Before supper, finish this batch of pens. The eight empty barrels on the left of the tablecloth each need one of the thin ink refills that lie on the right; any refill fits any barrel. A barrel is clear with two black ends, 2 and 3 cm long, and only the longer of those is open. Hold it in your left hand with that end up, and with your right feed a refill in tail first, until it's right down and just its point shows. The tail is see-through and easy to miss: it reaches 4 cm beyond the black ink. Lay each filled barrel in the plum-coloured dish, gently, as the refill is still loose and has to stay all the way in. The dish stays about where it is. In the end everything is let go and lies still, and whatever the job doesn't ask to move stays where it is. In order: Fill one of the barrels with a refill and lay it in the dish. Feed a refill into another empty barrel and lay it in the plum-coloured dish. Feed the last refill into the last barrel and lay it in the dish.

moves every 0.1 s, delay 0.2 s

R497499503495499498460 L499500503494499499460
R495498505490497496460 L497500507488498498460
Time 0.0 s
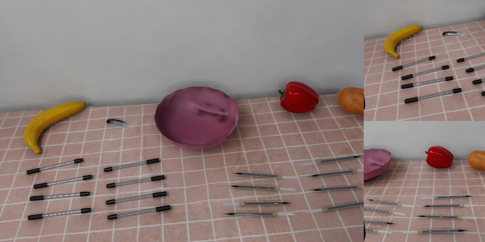C545 R572595292482525595598506517092 L432596291499529596599516496092

R492497508486495493460 L495499512482497496460
R490496510484493490460 L494497515480495494460
R488498512483491488466 L493498518479494492467
R487499514482490487483 L492500519478493491483
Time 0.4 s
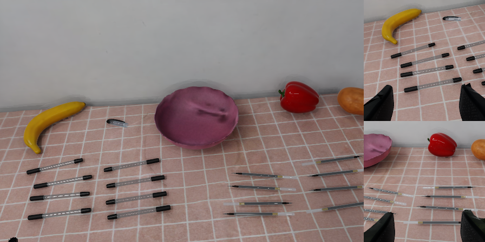C545 R570594295480541589598502522029 L430597294497548588599512497030

R486501515483489486500 L492502522478492490496
R485503516483488486500 L492503524479492490500
R484504518484488486500 L491505527479491489500
R483504519485487486500 L488506530479490490500
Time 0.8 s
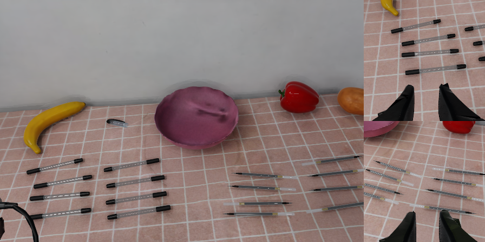C545 R565595299476561575594495534018 L428597301496569572600503503020

R482505521485486486500 L486508534479489490500
R481506522486485485500 L485510537480489491500
R487505515490489490500 L490507525486492494500
R487505515492490491500 L490509525488492494500
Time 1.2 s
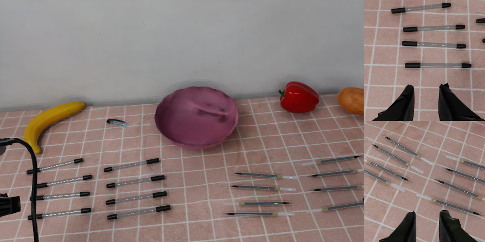C545 R560596306476575561587489547018 L424599311497583555599495512020

R485507516491489491500 L488511529487491494500
R485505517492490492500 L488510530488491494500
R485506517492489492500 L487512531488491495500
R484507518492489492500 L487513533487490495500
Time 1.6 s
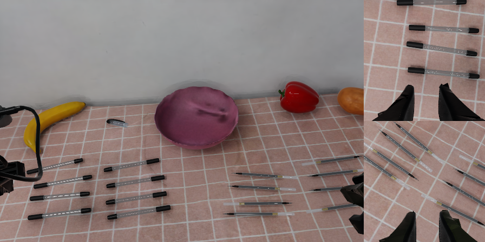C545 R555599311478584550580487558018 L420603320498591542597492522020

R482507519492488491500 L486515536487489495500
R481509520492488492500 L485517536487488495500
R481510520492488492500 L485519535488488495500
R481510520493488492500 L485520534488488496500
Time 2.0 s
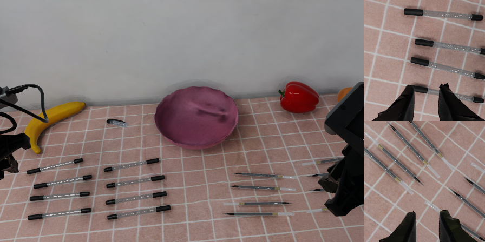C545 R549601317480590539571486569018 L416608332499596528594491533020

R486507514495491494500 L490515523491491497500
R485508516495490493500 L490517522490490498500
R482511521494487492500 L489521524488488498500
R482511522494487492500 L489521523488488498500
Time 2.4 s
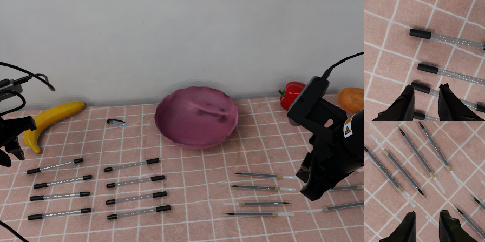C545 R543604323482593531562487577018 L412614342500599517590492543020

R481514523493485491500 L493522515489490499500
R478516525493484491500 L496521509490492499500
R482514520494486492500 L498516506493494500500
R483515519494485492500 L499509503496476499500
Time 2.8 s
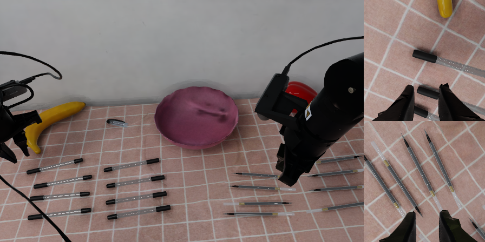C545 R536609332486597521549489587018 L409622349500600505584497554020

R484516519494485492500 L501503500498461498500
R486515517495486493500 L502499500499457498500
R489514513495487493500 L502499501500458498500
R492513510495488493500 L502500501500461499500
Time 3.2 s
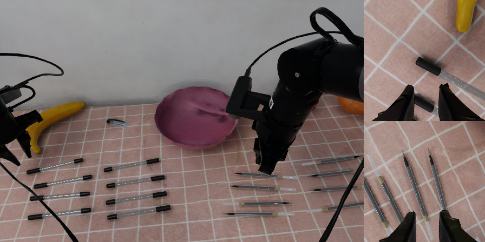C545 R530615339490599513534492594018 L408624350500600503562498578020

R494511509496489494500 L502500501500465499500
R496510507496490495500 L502500501500471499500
R497507505497492496500 L502500501500477499500
R498507504497494496500 L502500501500474499500
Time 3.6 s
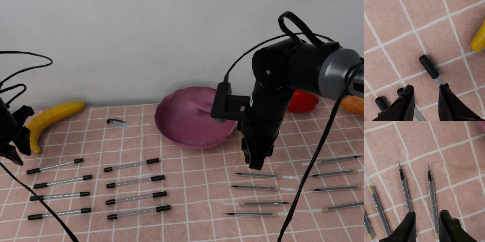C545 R526619342493600507522494597018 L408624350500600503527498596020

R498507502498495496500 L502500501500470499500
R499508502498495497500 L502500501500466499500
R500508502498496497500 L502500501500465499500
R500505501498497497500 L502500501500475499500
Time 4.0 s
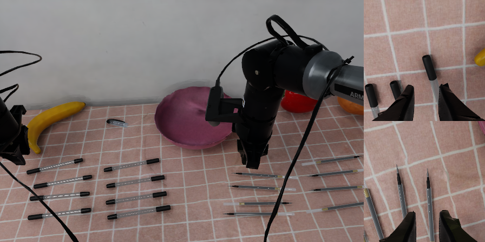C545 R525622343496600504517497598018 L408624350499600503496497600020

R501502500499498498500 L502500502500486500500
L501500501500495500500
L501500502
L502500502
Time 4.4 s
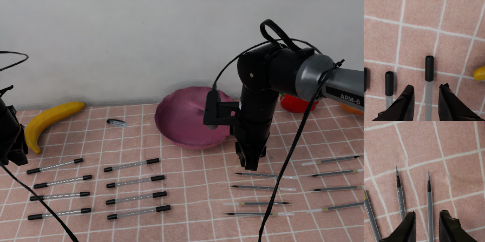C545 R525623343497600503515498599018 L408624350499600503475497597020

L502500501
hold
hold
hold
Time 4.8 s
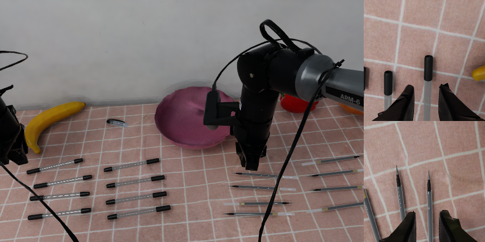C545 R525623343497600503514498599018 L409624350499600503474497597020

hold
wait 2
R501513501497499499500 L501512501498501500500
R502523502496499498500 L501521502497501499500
R503527502495499497500 L502526502497502499500
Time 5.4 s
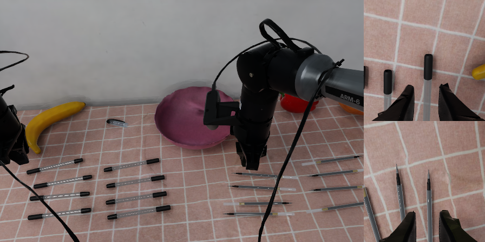C545 R525624344498600502514498599018 L409625351499600502474497597020

R502522501496500498500 L501521502
R502517501 L501517502
R502514501 L501514502
R501513502 L501514500
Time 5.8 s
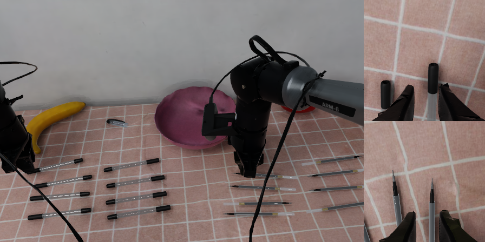C545 R525632343501600497512503599018 L409632351500600499475501597020

R502513502 L501514498
R502513501 L501513498
R502510501 L501510498
R502510501 L502510498
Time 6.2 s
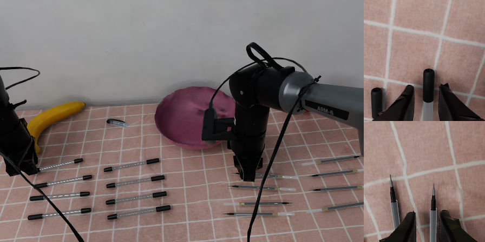C545 R525635343501600497512503599018 L409635351499600499475501597020

R502511501 L502511498
R502511501 L502510498
R502508501 L501508497
R502506501 L501505497
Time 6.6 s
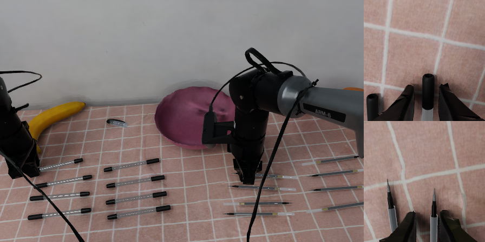C545 R525637343501600497512503599018 L409638351499600499475500597020

R502506501 L501504497
R502505501 L501503498
R502505501 L501503498
R502505501 L501503497
R502505501 L501503498
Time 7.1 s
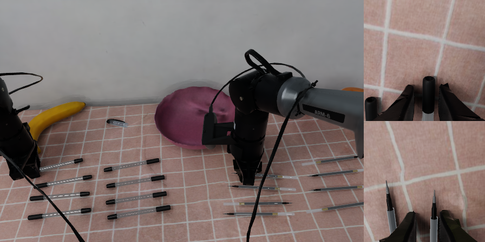C545 R525637343501600497512503599018 L409638351499600499475500597020

R502505501 L501503498
R502505501 L501503498
R502505501 L501502498
R502505501500500500482 L501502498499500500480
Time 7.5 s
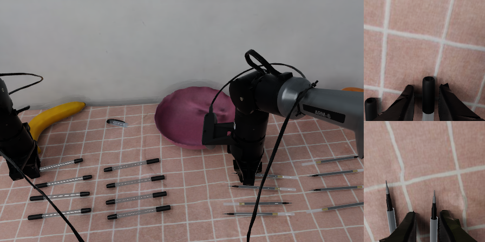C545 R525637343501600497512503599018 L409638351499600500476500597020

R502504501500500500482 L501502498499500500480
R502505500499501500495 L501503496498500499492
R502505500 L501503495497500499492
R502504500 L501502496497500499492
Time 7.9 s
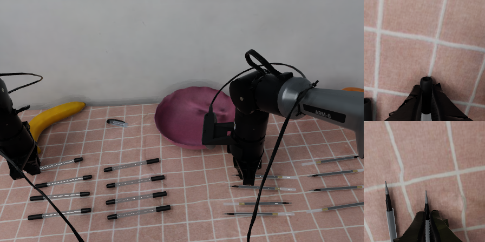C545 R525637344501600498512502599004 L409638352499600502476498597008

R502504500 L501502496
R502497500 L507492496501504501492
R502490500 L513483496504508503492
R502482501505505501497 L522476497508514505492
R502474502511510502497 L526470504513519507492
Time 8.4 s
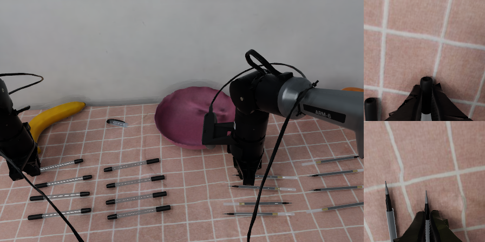C545 R525637344501600498512502599004 L411638349499600499479501598008

R501469504517514504497 L526466511518522508492
R497465507521515505497 L524466514519523508492
R495464508521515507497 L524468513519523508492
R494465507520515509497 L523469513519522508492
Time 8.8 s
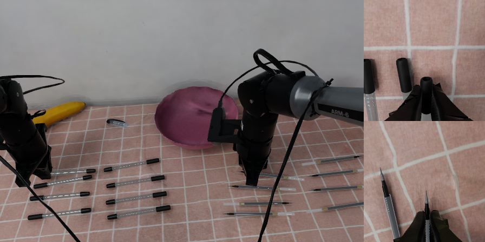C545 R528632344500599510525490596004 L421633346495600508501492600008

R495464507520514512497 L524470513519522507492
R495463507519514513497 L524470513519523507492
R494461507519513515497 L525470513519523507492
R494460507518513516497 L526470513520523506492
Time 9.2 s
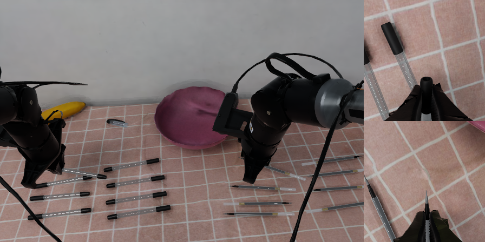C545 R529625346494595531543475587004 L429628345493597522526481595008

R494460507517512517497 L527469512520523506492
R494459508517512518497 L528469512520523506492
R495458508516511520497 L530468512520523505492
R495458508515510521497 L531468513520523505492
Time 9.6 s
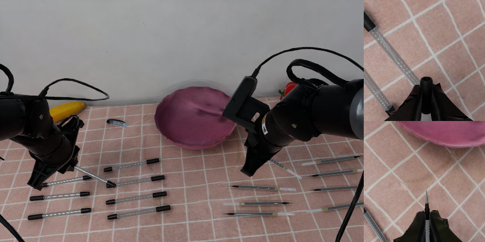C545 R529617347485586548560469574004 L438624344494593536550471581008

R496457508514509522497 L532468512521523504492
R497457508513509523497 L533467512521523504492
R497456508513508523497 L534467511521523504492
R497456508512508524497 L535466511521523503492
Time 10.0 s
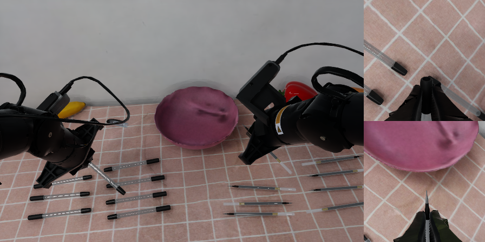C545 R528606349472572563575476561004 L449619344502586551572463559008

R497455508511507524497 L536466510521522503492
R498455507510506525497 L537466510522522503492
R498455507509504525497 L538465509522522502492
R497455506508504526497 L539464509522522501492
